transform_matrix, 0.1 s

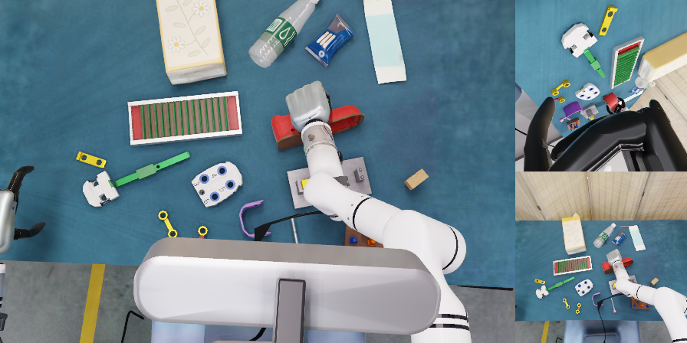R 529 -101 34, -17 7 -98, 93 34 -14, 61, tips -27 93 125, -41 141 140, -43 79 92, -54 79 74, -68 84 61. L 322 419 184, 42 -61 -67, 88 9 46, 99, tips 39 64 136, 50 158 137, 49 78 87, 63 78 74, 72 83 55. Camera 209 1 1117, 19 1 -98, 3 -100 0
right matrix: -0.322 0.931 -0.175 0.529 0.939 0.338 0.071 -0.101 0.125 -0.141 -0.982 0.034; gripper: 0.061; thumb: -0.027 0.093 0.125; index: -0.041 0.141 0.140; middle: -0.043 0.079 0.092; ring: -0.054 0.079 0.074; little: -0.068 0.084 0.061
left matrix: 0.221 0.881 0.418 0.322 0.784 0.094 -0.614 0.419 -0.580 0.463 -0.670 0.184; gripper: 0.099; thumb: 0.039 0.064 0.136; index: 0.050 0.158 0.137; middle: 0.049 0.078 0.087; ring: 0.063 0.078 0.074; little: 0.072 0.083 0.055

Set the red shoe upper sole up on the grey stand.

right matrix: -0.322 0.930 -0.176 0.528 0.938 0.338 0.071 -0.101 0.125 -0.143 -0.982 0.064; gripper: 0.040
